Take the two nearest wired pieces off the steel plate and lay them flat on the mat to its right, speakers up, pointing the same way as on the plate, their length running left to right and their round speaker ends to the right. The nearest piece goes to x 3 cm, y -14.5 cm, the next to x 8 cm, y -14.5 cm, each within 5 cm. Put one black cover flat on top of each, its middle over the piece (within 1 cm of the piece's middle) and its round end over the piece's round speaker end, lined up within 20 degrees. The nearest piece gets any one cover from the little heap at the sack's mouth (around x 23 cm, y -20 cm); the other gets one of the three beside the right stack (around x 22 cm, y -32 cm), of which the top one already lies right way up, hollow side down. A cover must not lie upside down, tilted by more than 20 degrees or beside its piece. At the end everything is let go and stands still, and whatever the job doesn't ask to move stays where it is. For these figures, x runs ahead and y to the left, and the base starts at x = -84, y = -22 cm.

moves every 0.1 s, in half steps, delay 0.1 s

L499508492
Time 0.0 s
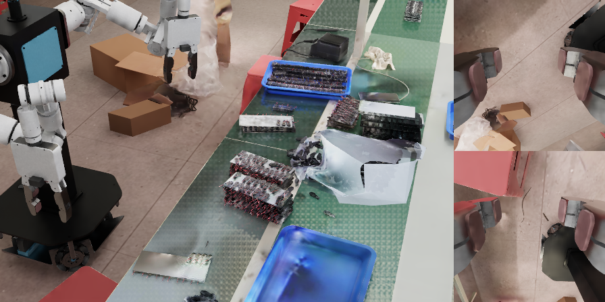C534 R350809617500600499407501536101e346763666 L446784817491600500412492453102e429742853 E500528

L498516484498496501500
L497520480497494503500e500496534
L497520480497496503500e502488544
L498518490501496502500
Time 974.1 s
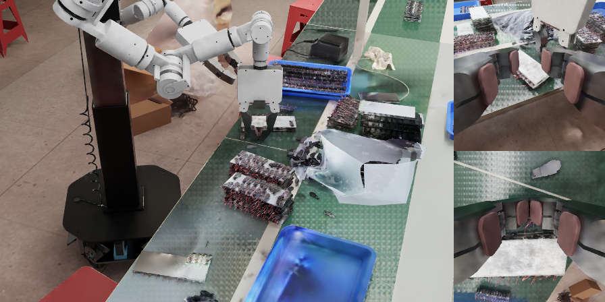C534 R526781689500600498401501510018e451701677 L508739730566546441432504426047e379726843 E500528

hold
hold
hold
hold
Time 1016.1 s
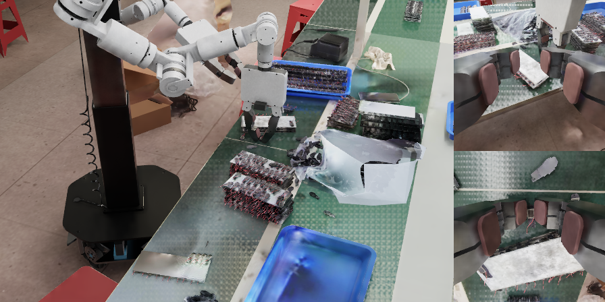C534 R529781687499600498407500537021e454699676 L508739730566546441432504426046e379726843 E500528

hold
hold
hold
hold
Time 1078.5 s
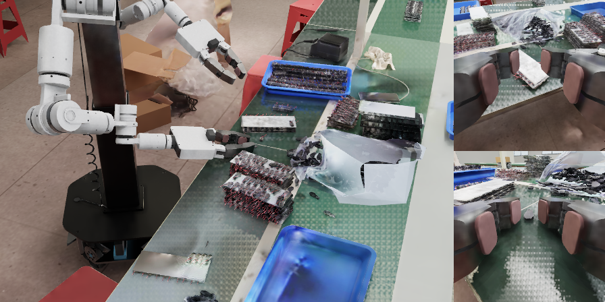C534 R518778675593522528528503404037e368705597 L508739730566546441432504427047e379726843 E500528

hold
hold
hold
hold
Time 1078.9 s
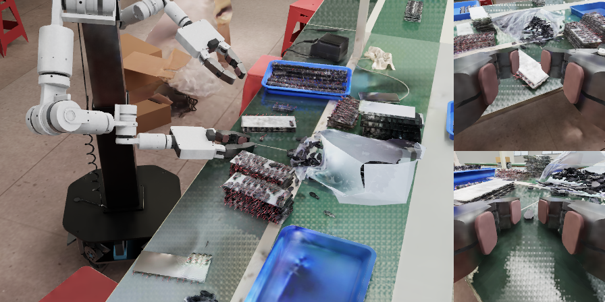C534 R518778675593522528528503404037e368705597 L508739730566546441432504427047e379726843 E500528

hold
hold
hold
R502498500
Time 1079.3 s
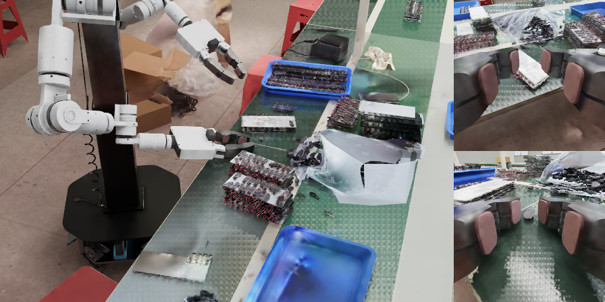C534 R518778675593522528528503404037e368705597 L508739730566546441432504427048e379726843 E500528

R503496504
R505498505
R504500502
R504500502
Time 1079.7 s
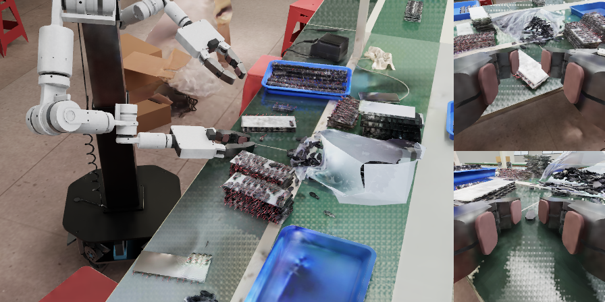C534 R518778676593522528528503404037e368705598 L508739730566546441432504427048e379726843 E500528

hold
R502502500
R500504500
hold
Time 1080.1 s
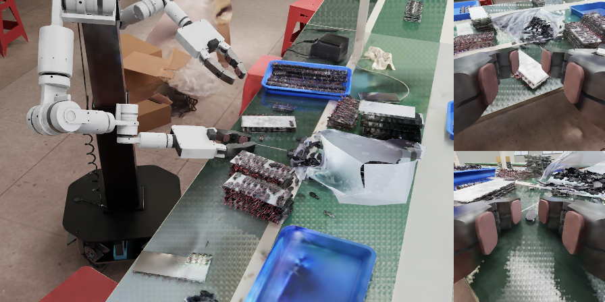C534 R519778676593522528528503404037e368706598 L508739730566546441432504427048e379726843 E500528

hold
hold
hold
hold
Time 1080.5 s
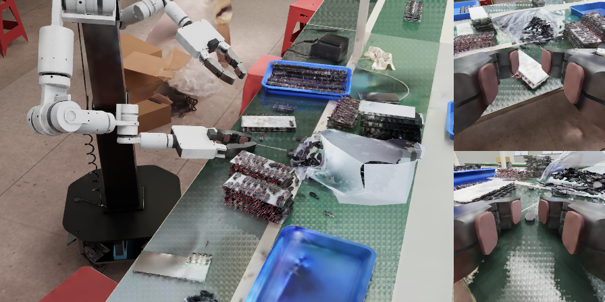C534 R519778676593522528528503404037e368706598 L508739730566546441432504427048e379726843 E500528

hold
hold
hold
hold
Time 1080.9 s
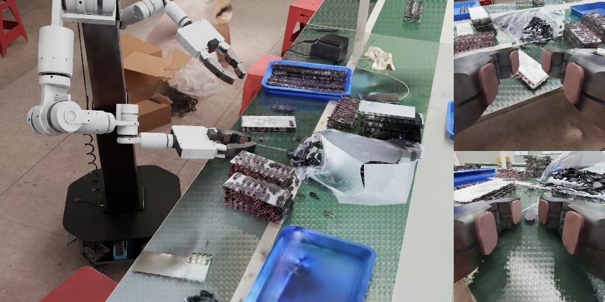C534 R519778676593522528528503404037e368706598 L508739730566546441432504427047e379726843 E500528

hold
hold
hold
hold
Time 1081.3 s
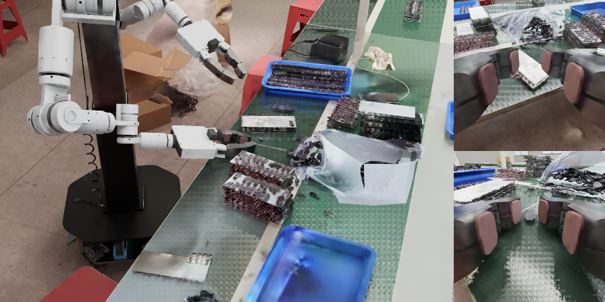C534 R519778676593522528528503404037e368706598 L508739730566546441432504427047e379726843 E500528

hold
hold
hold
hold
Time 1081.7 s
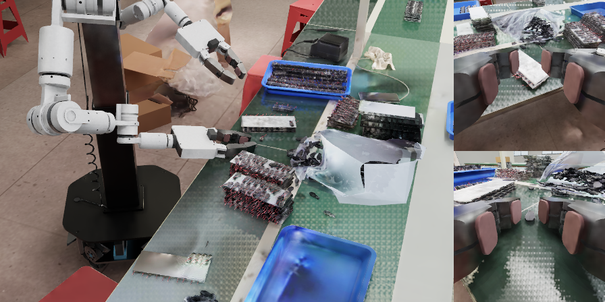C534 R519778676593522528528503404037e368706598 L508739730566546441432504427047e379726843 E500528

hold
hold
hold
hold
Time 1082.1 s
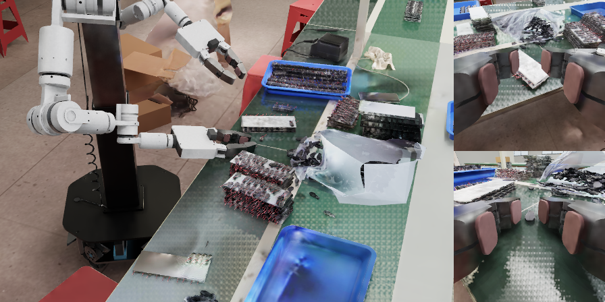C534 R519778676593522528528503404037e368706598 L508739730566546441432504427046e379726843 E500528

hold
hold
hold
hold
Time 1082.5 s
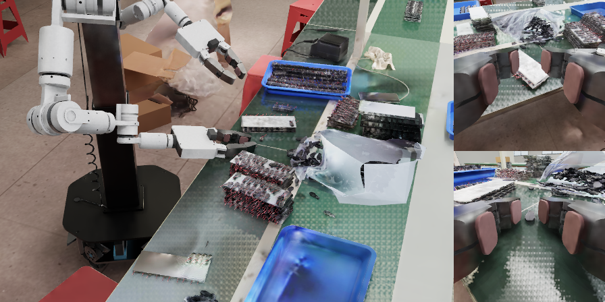C534 R519778676593522528528503404037e368706598 L508739730566546441432504427046e379726843 E500528

hold
hold
hold
hold
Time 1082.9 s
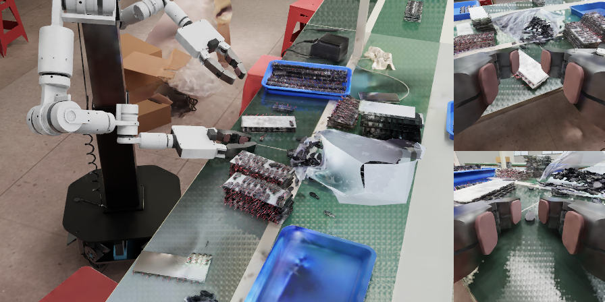C534 R519778676593522528528503404037e368706598 L508739730566546441432504427046e379726843 E500528

hold
hold
hold
hold
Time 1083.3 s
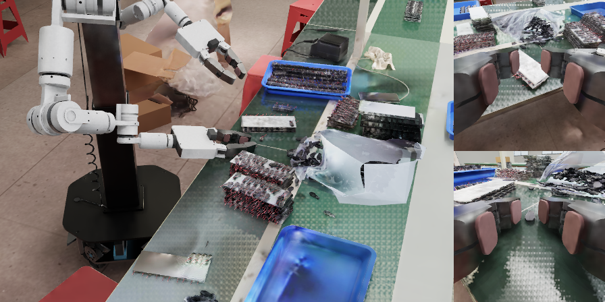C534 R519778676593522528528503404037e368706598 L508739730566546441432504427046e379726843 E500528

hold
hold
hold
hold
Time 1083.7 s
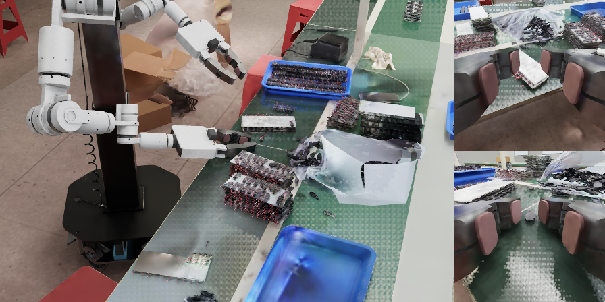C534 R519778676593522528528503404037e368706598 L508739730566546441432504427045e379726843 E500528

hold
hold
hold
hold
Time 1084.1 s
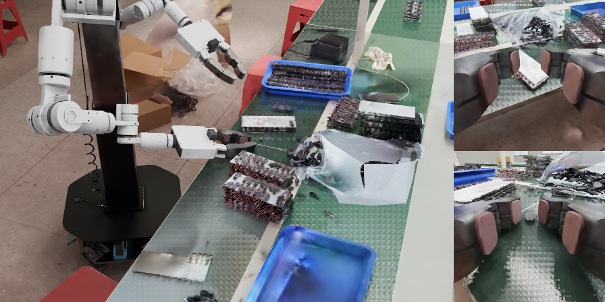C534 R519778676593522528528503404037e368706598 L508739730566546441432504427045e379726843 E500528

hold
hold
hold
hold
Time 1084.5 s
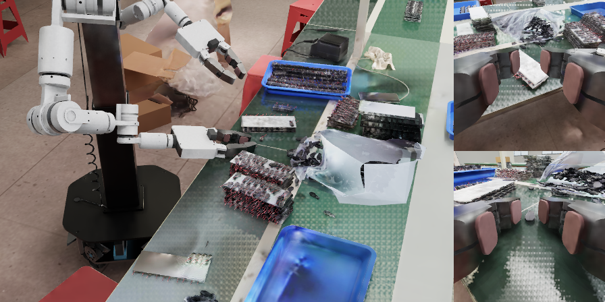C534 R519778676593522528528503404037e368706598 L508739730566546441432504427045e379726843 E500528

hold
hold
hold
hold
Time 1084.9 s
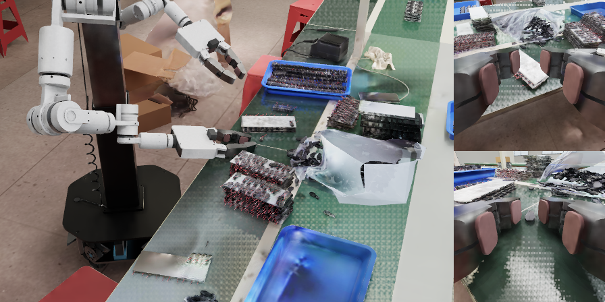C534 R519778676593522528528503404037e368706598 L508739730566546441432504427045e379726843 E500528

hold
hold
hold
hold
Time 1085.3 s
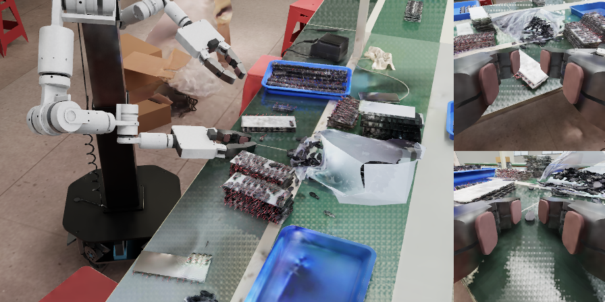C534 R519778676593522528528503404037e368706598 L508739730566546441432504427045e379726843 E500528

hold
hold
hold
hold
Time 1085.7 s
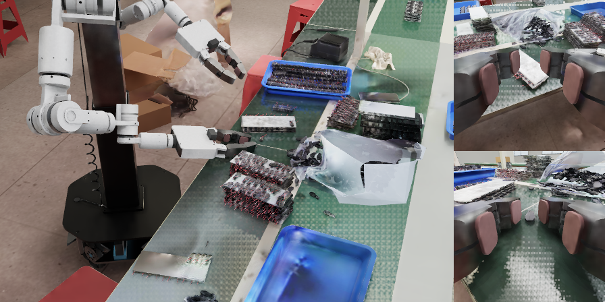C534 R519778676593522528528503404037e368706598 L508739730566546441432504427046e379726843 E500528

hold
hold
hold
hold
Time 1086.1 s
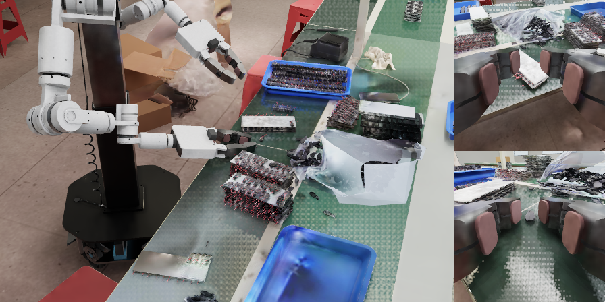C534 R519778676593522528528503404037e368706598 L508739730566546441432504427046e379726843 E500528

hold
hold
hold
hold
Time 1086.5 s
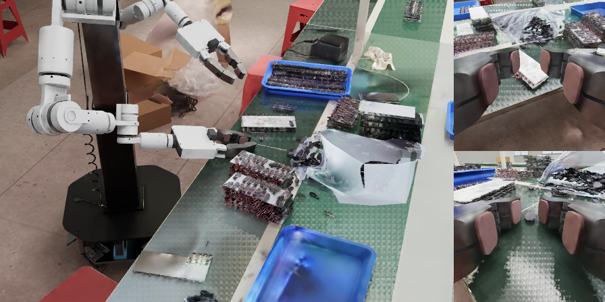C534 R519778676593522528528503404037e368706598 L508739730566546441432504427046e379726843 E500528

hold
hold
hold
hold
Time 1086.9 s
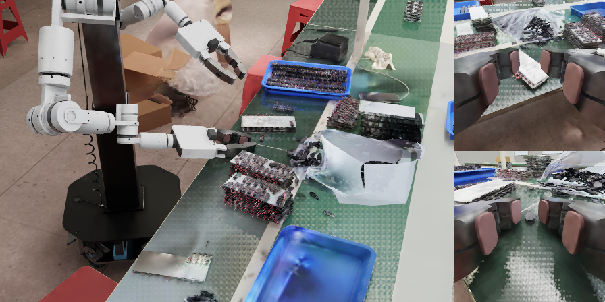C534 R519778676593522528528503404037e368706598 L508739730566546441432504427047e379726843 E500528

hold
hold
hold
hold
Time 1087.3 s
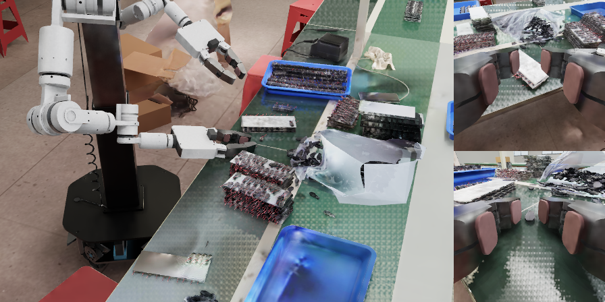C534 R519778676593522528528503404037e368706598 L508739730566546441432504427047e379726843 E500528

hold
hold
hold
hold
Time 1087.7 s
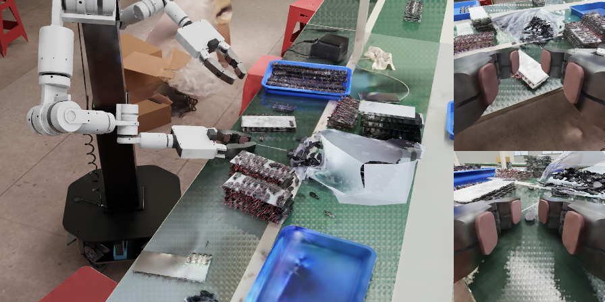C534 R519778676593522528528503404037e368706598 L508739730566546441432504427047e379726843 E500528

hold
hold
hold
hold
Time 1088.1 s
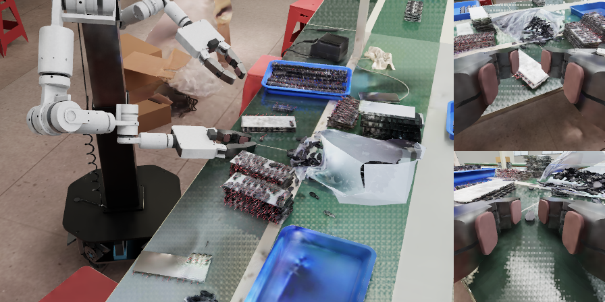C534 R519778676593522528528503404037e368706598 L508739730566546441432504427048e379726843 E500528

hold
hold
hold
hold
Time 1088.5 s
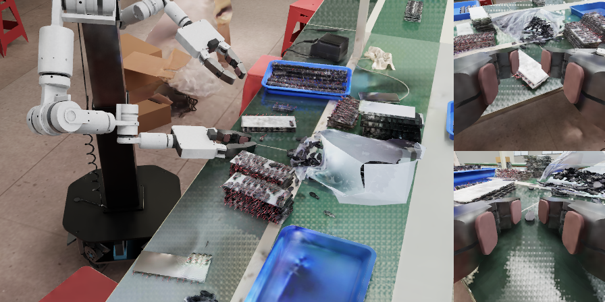C534 R519778676593522528528503404037e368706598 L508739730566546441432504427048e379726843 E500528

hold
hold
hold
hold
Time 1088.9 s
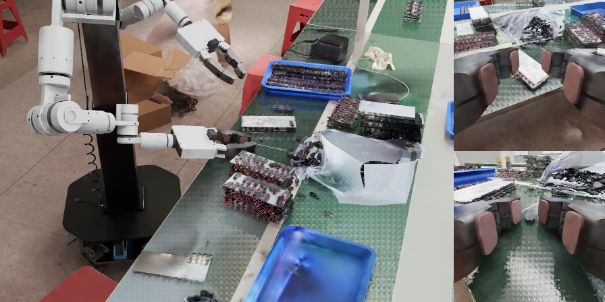C534 R519778676593522528528503404037e368706598 L508739730566546441432504427048e379726843 E500528

hold
hold
hold
hold
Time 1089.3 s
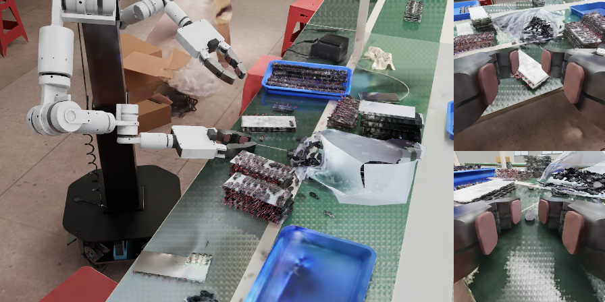C534 R519778676593522528528503404037e368706598 L508739730566546441432504427048e379726843 E500528

hold
hold
hold
hold
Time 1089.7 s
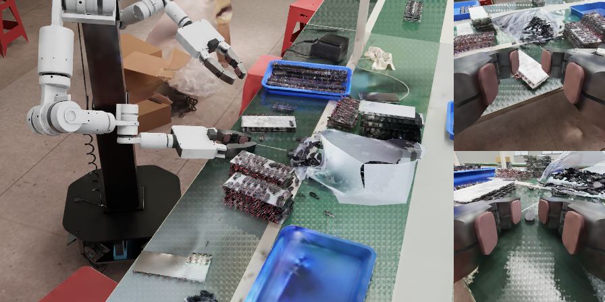C534 R519778676593522528528503404037e368706598 L508739730566546441432504427047e379726843 E500528

hold
hold
R500502500500500500484
R502502500500500500484
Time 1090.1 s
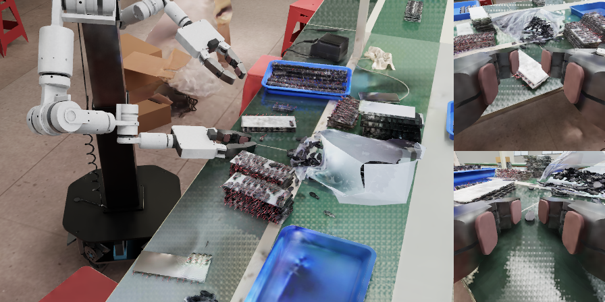C534 R519778676593522528528503404030e369706598 L508739730566546441432504427047e379726843 E500528

hold
hold
hold
hold
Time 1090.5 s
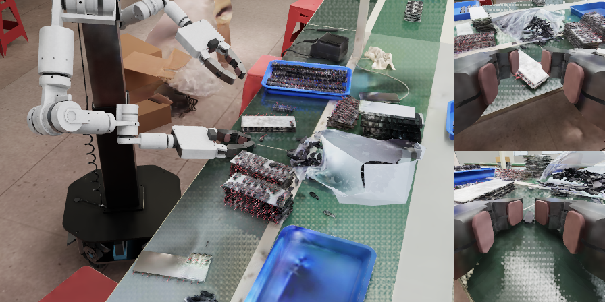C534 R519778676593522528528503404020e369706598 L508739730566546441432504427047e379726843 E500528

hold
hold
hold
hold
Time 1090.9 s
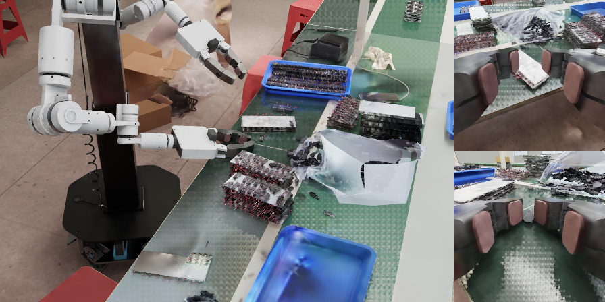C534 R519778676593522528528503404021e369706598 L508739730566546441432504427046e379726843 E500528

hold
hold
hold
hold
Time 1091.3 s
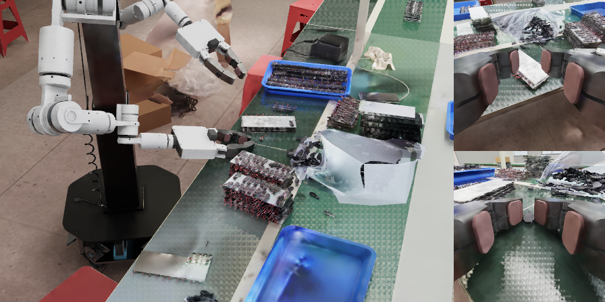C534 R519778676593522528528503404021e369706598 L508739730566546441432504427047e379726843 E500528

hold
hold
hold
hold
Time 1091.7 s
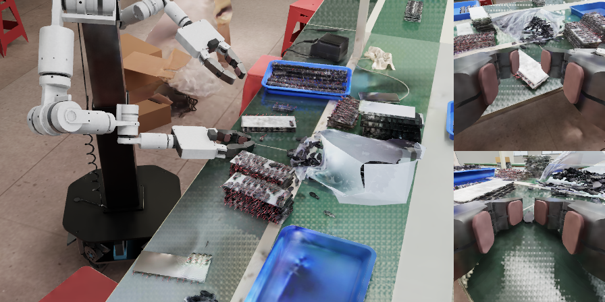C534 R519778676593522528528503404021e369706598 L508739730566546441432504427046e379726843 E500528

hold
hold
hold
hold
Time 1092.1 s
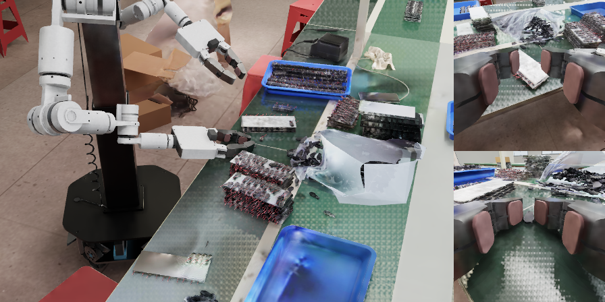C534 R519778676593522528528503404021e369706598 L508739730566546441432504427046e379726843 E500528

hold
hold
hold
hold
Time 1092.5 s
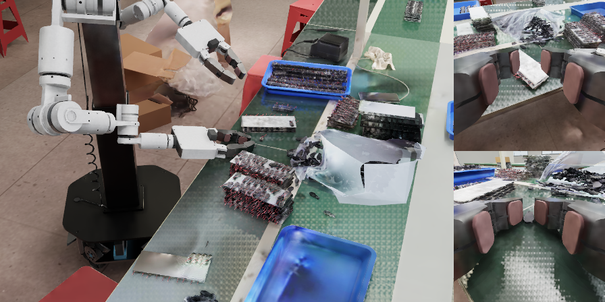C534 R519778676593522528528503404021e369706598 L508739730566546441432504427045e379726843 E500528

hold
hold
hold
hold
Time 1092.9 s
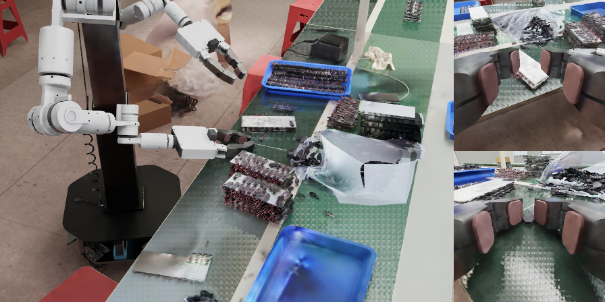C534 R519778676593522528528503404021e369706598 L508739730566546441432504427045e379726843 E500528

hold
hold
hold
hold
